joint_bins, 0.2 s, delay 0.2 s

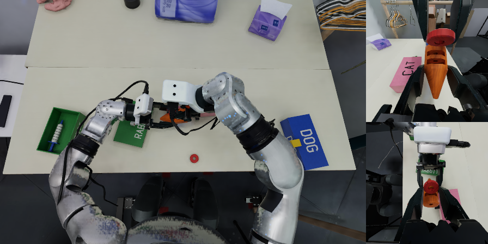R joints -101 -26 66 32 40 42 72, 315 72 197, -9 57 -82, 99 13 -2, 29. L joints -41 55 -38 20 -54 -4 -69, 313 77 137, 14 -97 -19, -99 -15 3, 40. Camera 146 34 691, 27 2 -96, 19 -98 3

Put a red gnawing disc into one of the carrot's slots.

128 127 135 126 136 125 122 0 128 128 128 128 128 128 128 0
